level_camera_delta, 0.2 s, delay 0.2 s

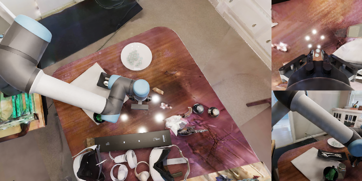R 28 913 188, 0 100 0, -100 0 7, 30. Camera 948, 0 96 27, 100 0 0

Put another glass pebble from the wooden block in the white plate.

R497513497500500501500
